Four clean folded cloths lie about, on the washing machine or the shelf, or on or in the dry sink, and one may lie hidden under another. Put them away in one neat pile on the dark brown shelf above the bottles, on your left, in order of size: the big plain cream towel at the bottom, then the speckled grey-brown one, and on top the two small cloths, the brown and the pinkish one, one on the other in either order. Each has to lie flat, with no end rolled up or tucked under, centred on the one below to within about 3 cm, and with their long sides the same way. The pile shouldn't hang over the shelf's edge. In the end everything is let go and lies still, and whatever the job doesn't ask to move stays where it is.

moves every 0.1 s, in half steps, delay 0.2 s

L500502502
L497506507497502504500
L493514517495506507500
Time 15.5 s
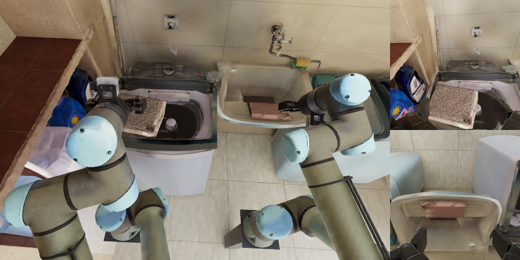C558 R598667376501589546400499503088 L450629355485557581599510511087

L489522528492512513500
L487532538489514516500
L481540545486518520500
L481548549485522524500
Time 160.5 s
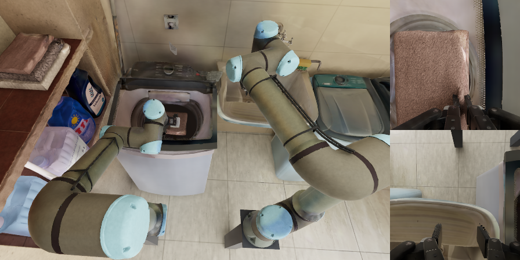C558 R571689416509600500400509503051 L468735392501595530497530405009

L501504492
L501504494
L501502494
hold
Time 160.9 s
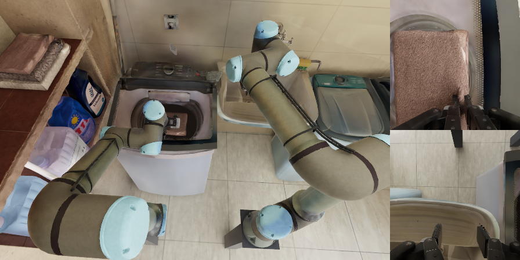C558 R571689416509600500400509503051 L468736391501595530497530405009

hold
L500504498
L500504498
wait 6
L500500500500500500515
L500500500500500500515
L500498500500500500515
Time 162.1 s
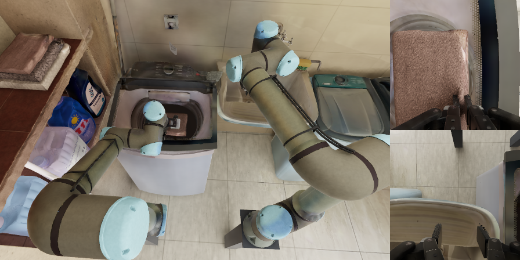C558 R571689416509600500400509503051 L468736391500595530497530405009

L500500500500500500505
hold
hold
hold
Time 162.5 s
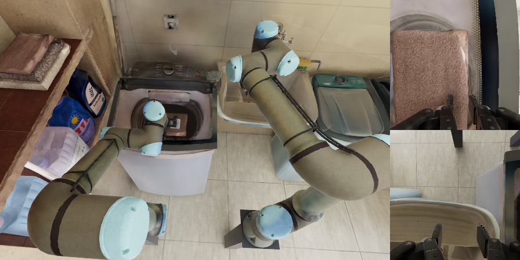C558 R571689416509600500400509503051 L468736391500595530497530405024

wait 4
L500488498500500500526
L501476496500500500526
L501464494500500500525
L501464496500500500512
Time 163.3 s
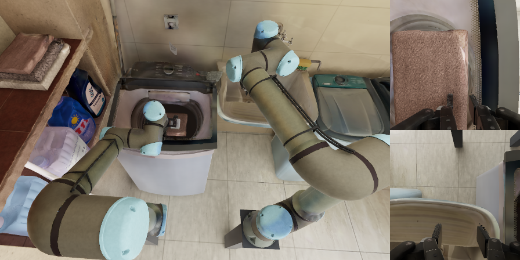C558 R571689416509600500400509503051 L468735390500595530497530405031

L500476498
L498476498
L499474496
L499464496
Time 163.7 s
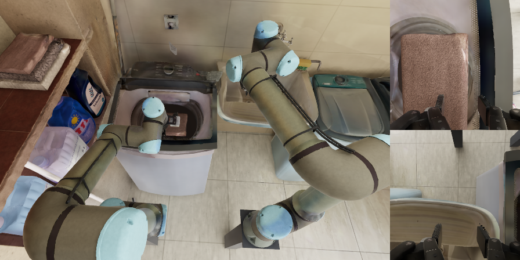C558 R571689416509600500400509503051 L468730390500595530497530405050

L501466496
L500476498
L500488498
hold
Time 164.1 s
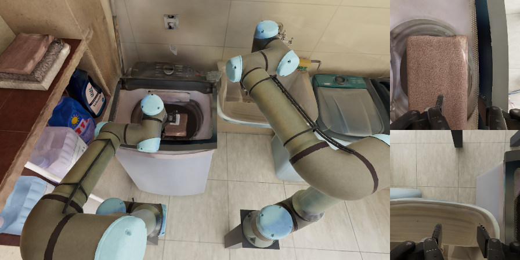C558 R571689416509600500400509503051 L468725389500595530497530405050

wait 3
L499510504502500500500
L499522508504500499500
L498534510506502499500
L498534510
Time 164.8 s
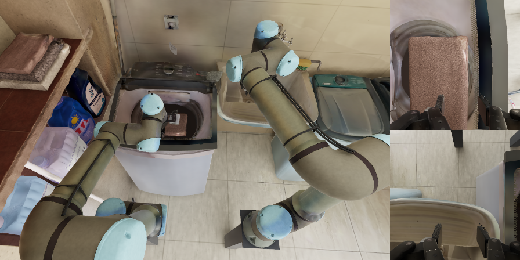C558 R571689416509600500400509503051 L468725389500595531497531405050

L500534510504502501500
L500526508
L499528506
L499528504502500500500
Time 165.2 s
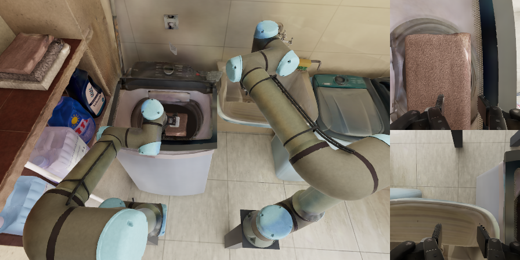C558 R571689416509600500400509503051 L468730391501594534497534406050

L499534504
L499524504
L500524502
L500526502
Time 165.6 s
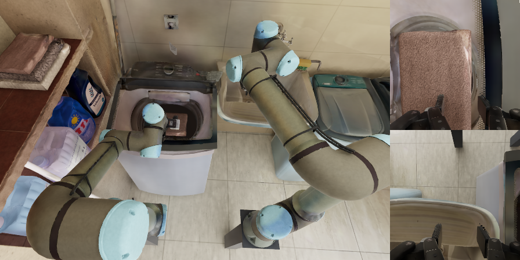C558 R571689416509600500400509503051 L468735392501594535497535406050

L500532502
L500520502500500500460
L500508500500500500460
L500500500500500500460
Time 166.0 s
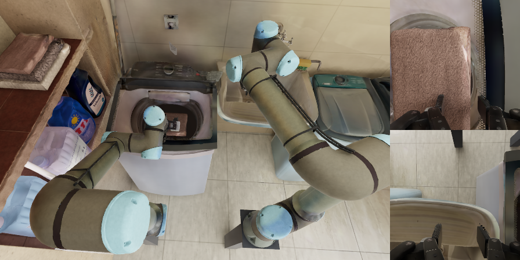C558 R571689416509600500400509503051 L468740392501594535497535406048

L500500500500500500468
L500502500500500500484
L500502500500500500490
L500502500500500500491
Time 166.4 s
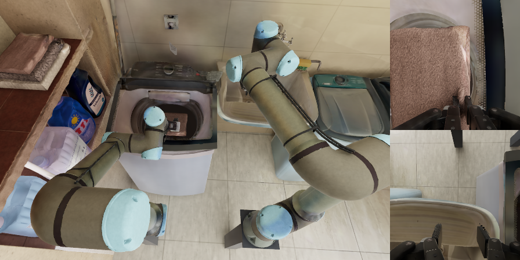C558 R571689416509600500400509503051 L468740392501594535497535406009

L500500500500500500491
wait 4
L500490508508500500491
L501480514518500499491
L500470520527500499491
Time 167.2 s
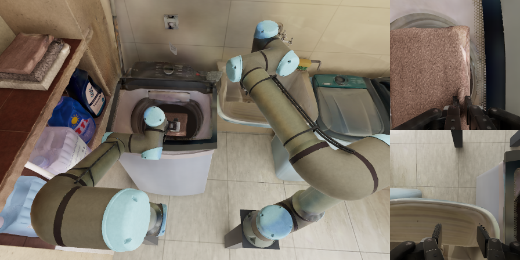C558 R571689416509600500400509503051 L468740392501593536497536407009

L501476514521500498491
L501476516521500498491
L501474518521500498491
L500470520527500499491
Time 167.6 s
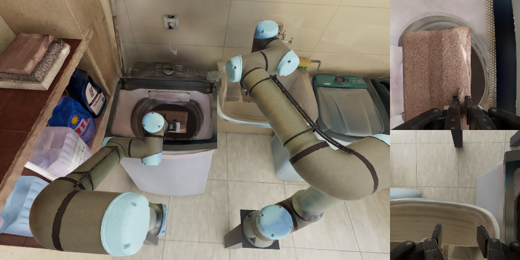C558 R571689416509600500400509503051 L468736395501588547497547412009

L499476516520500500491
L501476516520500500491
L501476516520500500491
L503472519525500499491
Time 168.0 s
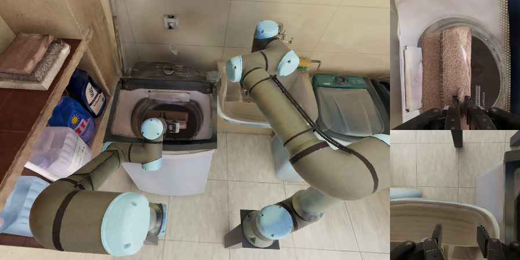C558 R571689416509600500400509503051 L468731399502580560497560420009

L501478514520500500491
L501478516520500500491
L501476516522500500491
L501472518525500499491
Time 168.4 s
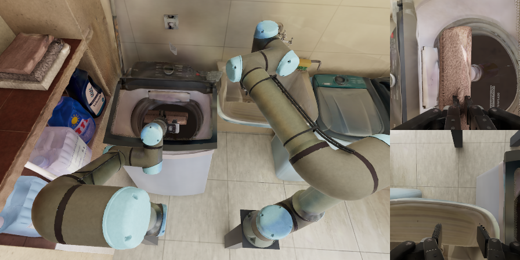C558 R571689416509600500400509503051 L468727402502572570498570428009

L501476514518500499491
L500488508510500500491
L500496502
hold
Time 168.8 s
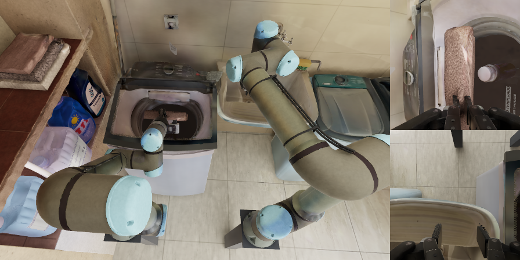C558 R571689416509600500400509503051 L468723404502562578498578438009

hold
hold
hold
hold
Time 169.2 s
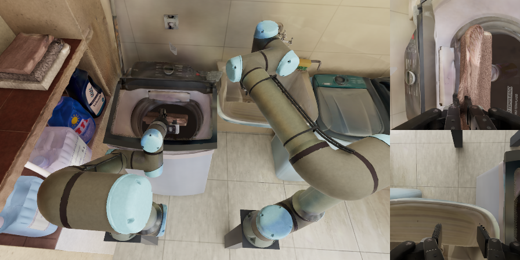C558 R571689416509600500400509503051 L468723405502562579498579438009

hold
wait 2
L497456536514498501491
L489354604543494500491
L479260655571490499491
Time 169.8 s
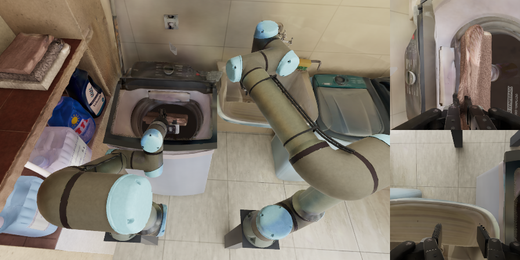C558 R571689416509600500400509503051 L468721405502560580498580440009

L482320608553492500491
L486378564537494499491
L494456521512498500491
L496464520510498500491
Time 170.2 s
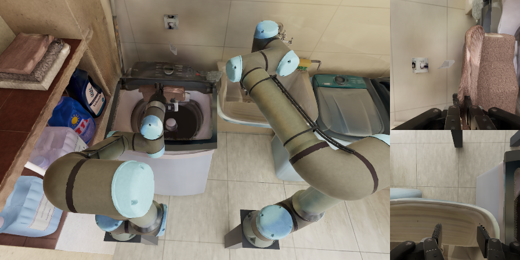C558 R571689416509600500400509503051 L465690425498532595500595468009

hold
hold
hold
hold
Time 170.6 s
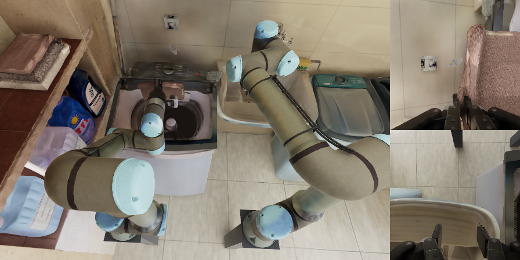C558 R571689416509600500400509503051 L465686428497528596500596472009

hold
hold
hold
hold
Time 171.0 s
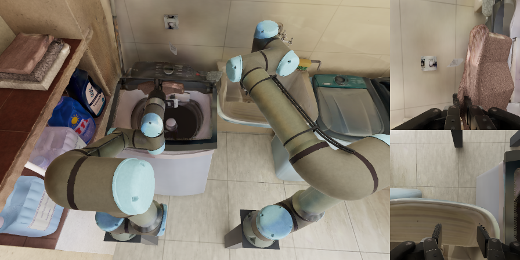C558 R571689416509600500400509503051 L465686428497528596501596472009

hold
hold
hold
hold
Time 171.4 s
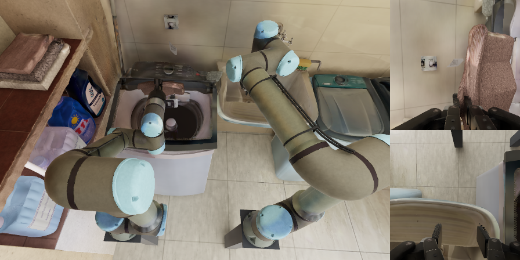C558 R571689416509600500400509503051 L465685428497528596501596472009

hold
hold
hold
hold
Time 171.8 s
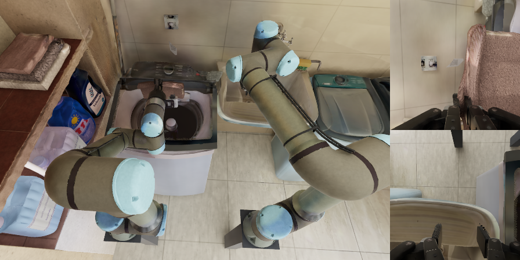C558 R571689416509600500400509503051 L465685428497528596501596472009

hold
hold
hold
hold
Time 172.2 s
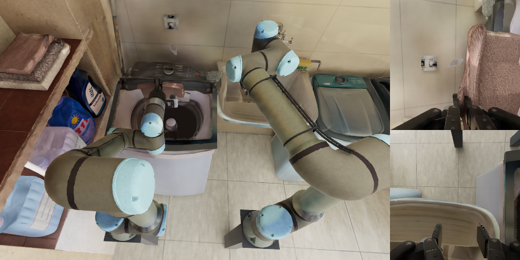C558 R571689416509600500400509503051 L465685428497528596501596472009

hold
hold
hold
hold
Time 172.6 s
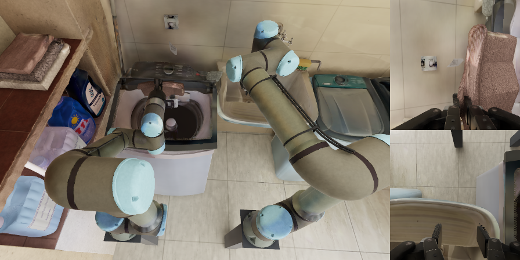C558 R571689416509600500400509503051 L465685428497528596501596472009

hold
hold
hold
hold
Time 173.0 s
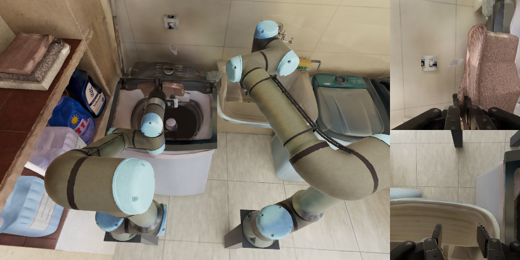C558 R571689416509600500400509503051 L465685428497528596501596472009

hold
hold
hold
hold
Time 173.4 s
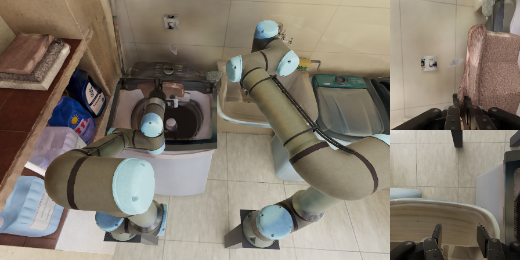C558 R571689416509600500400509503051 L465685428497528596501596472009

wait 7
L495494503500498500491
L479482514498492498491
L454462528496482497491
L428436537496470497491
L407412538496462497491
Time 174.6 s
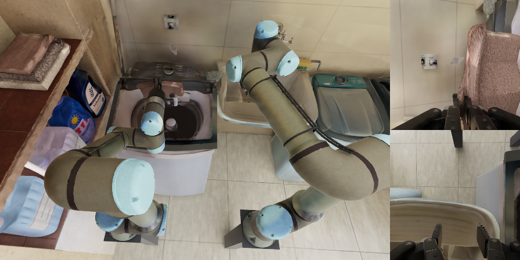C558 R571689416509600500400509503051 L462683430493529596503596471009

L392392533496456497491
L382372521496452497491
L376354501496448497491
L376340479498446500491
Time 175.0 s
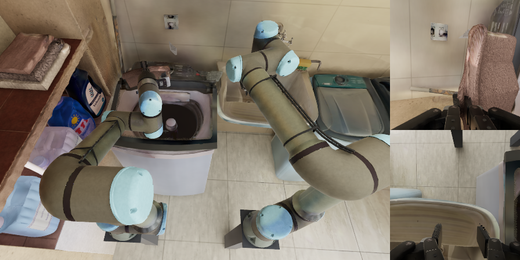C558 R571689416509600500400509503051 L443665436469532590512595470009

L378334455500446500491
L388334436502448502491
L399340422502452502491
L414352417501458504491
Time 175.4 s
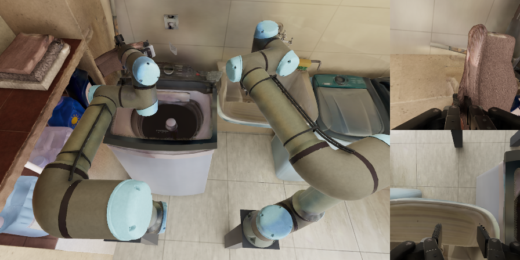C558 R571689416509600500400509503051 L424640432445533577520595474009

L432374420503466505491
L449402433503474505491
L470440456502484502491
L486472479500492502491
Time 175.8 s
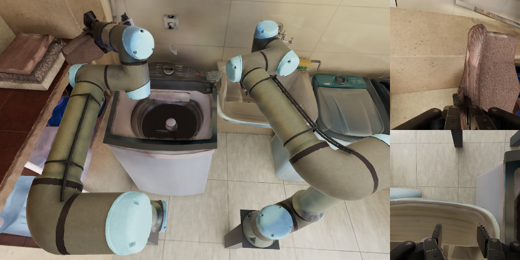C558 R571689416509600500400509503051 L409615418426530561523595481009

L495492493
hold
hold
hold
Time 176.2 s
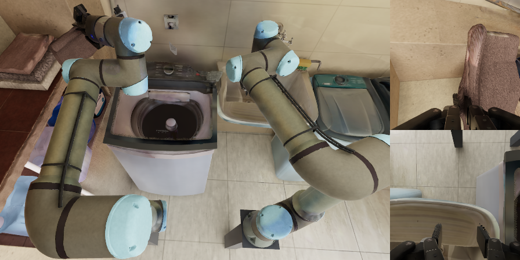C558 R571689416509600500400509503051 L407609414423529557523596483009

hold
L482496511500496500491
L432488538502486500491
L356478575502472500491
L276476598502460502491
L209484596501452504491
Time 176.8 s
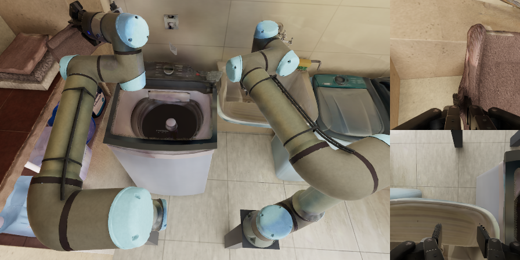C558 R571689416509600500400509503051 L400608418420529553524596484009

L296496557501468504491
L274506535502466502491
L243516515500462502491
L268514509500466502491
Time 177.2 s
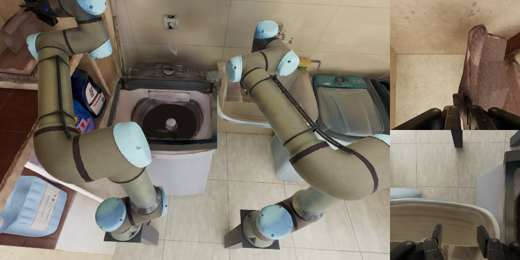C558 R571689416509600500400509503051 L358605432409526532525596491009

L297524486499472504491
L322524473502476502491
L315524469502474502491
L417516484500488500491
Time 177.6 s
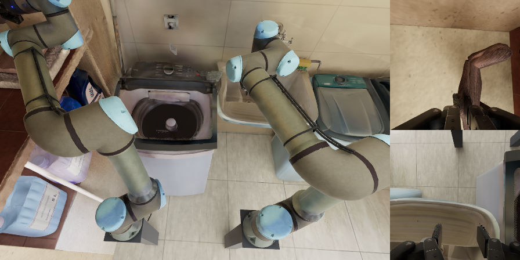C558 R571689416509600500400509503051 L318608432404525514525597496009

L478508496
hold
hold
hold
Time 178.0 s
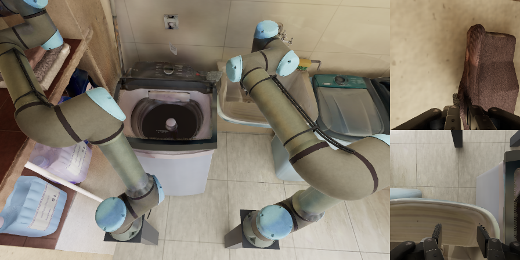C558 R571689416509600500400509503051 L301610429403524506524597499009

hold
L504502501
L519508506500502492491
L543514510499504484491
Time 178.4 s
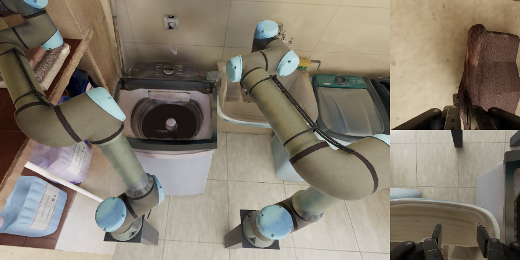C558 R571689416509600500400509503051 L301611429403524506524597499009

L567520511501504476491
L584524506501502472491
L594530497500500469491
L598530488498500469491
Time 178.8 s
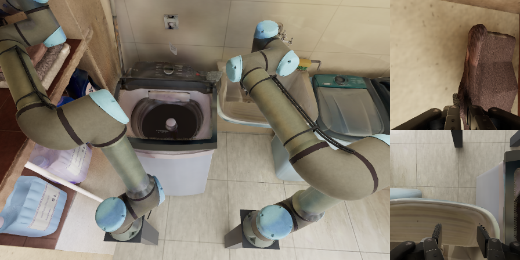C558 R571689416509600500400509503051 L309614431406535507534594498009

L591528483497498473491
L575522482498498479491
L552514485498498487491
L526504491
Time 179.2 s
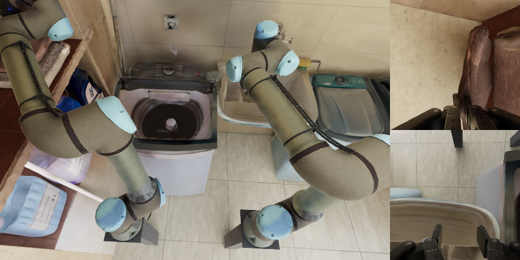C558 R571689416509600500400509503051 L325620429414551506551586496009

L509500498
hold
hold
hold
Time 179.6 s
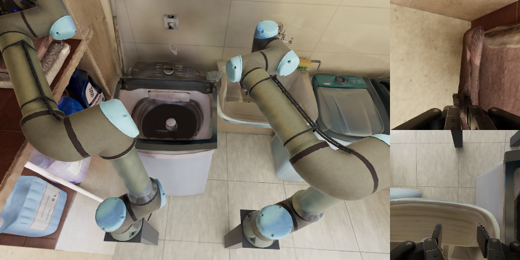C558 R571689416509600500400509503051 L330621427416554505554584496009

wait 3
L508508500501500496491
L516518499500500490491
L523526498501500486491
L523528498499500486491
L523526498500500488491
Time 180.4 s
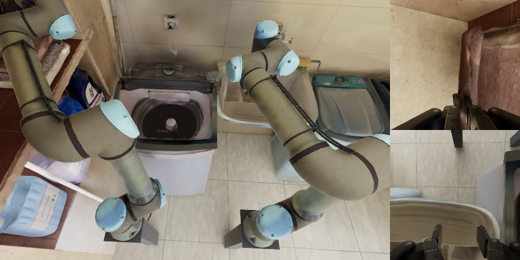C558 R571689416509600500400509503051 L332623427418558505557582496009

L518524499498500489491
L518522499500500490491
L518524499498500487491
L520528500499500486491
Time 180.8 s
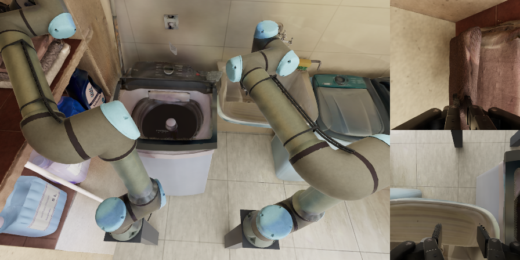C558 R571689416509600500400509503051 L336628427423564505564577496009

L523526498499500486491
L523526498500500488491
L517520497500500490491
L521518498500500490491
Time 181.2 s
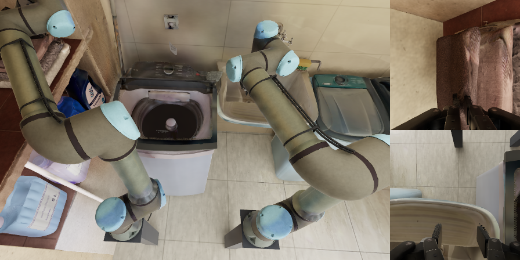C558 R571689416509600500400509503051 L340632427429570504570571495009

L525516499498500487491
L529516497499500486491
L531514498499500486491
L531516500499500486491
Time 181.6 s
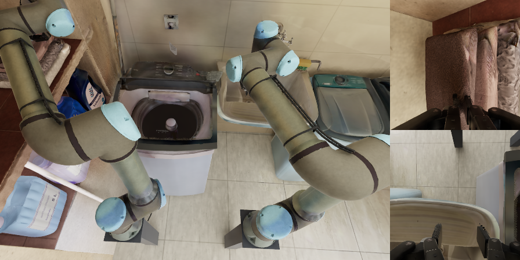C558 R571689416509600500400509503051 L344635426435576504576565495009

L520510500500500490491
L508504501499500496515
L500504502500500500515
L498502500500498500515
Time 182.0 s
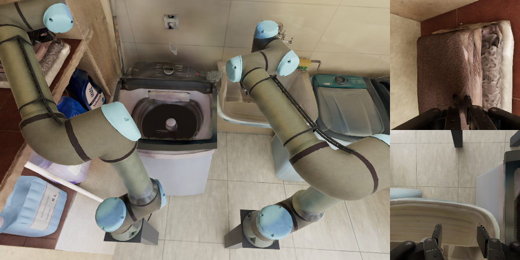C558 R571689416509600500400509503051 L348637426440580504580560495009

L498504500500500500505
L498502500
L498504502
hold
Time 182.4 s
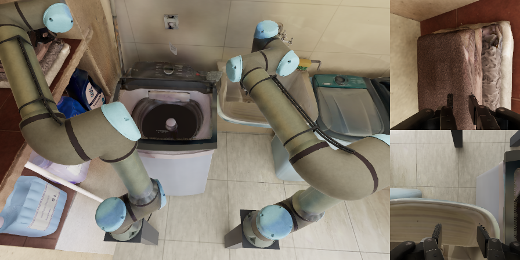C558 R571689416509600500400509503051 L348637426440580504580560495024

hold
hold
hold
hold
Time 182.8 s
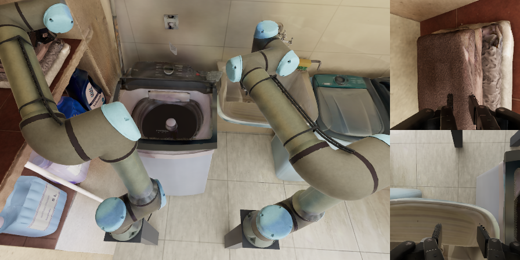C558 R571689416509600500400509503051 L348637426440580504580560495024

L508492500500500502526
L514482499499500504526
L523474498501500506525
L523470498501500506512
L521474498
